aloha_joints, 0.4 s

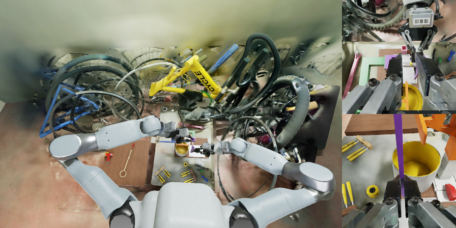R joints -134 -26 65 110 59 14 -34, 348 -88 126, 2 84 -55, 100 -1 1, 5. L joints 126 43 -90 -116 -82 22 28, 377 -64 279, 2 -74 -68, -100 0 -2, 17. Camera 79 34 1187, 46 3 -89, 5 -100 -1
[2.193, 0.754, -1.577, -2.019, -1.429, 0.377, 0.482, 0.17, -2.335, -0.449, 1.131, 1.913, 1.028, 0.246, -0.599, 0.05]

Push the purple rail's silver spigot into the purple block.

[2.193, 0.754, -1.577, -2.019, -1.429, 0.377, 0.482, 0.17, -2.343, -0.458, 1.137, 1.903, 1.033, 0.261, -0.594, 0.00]
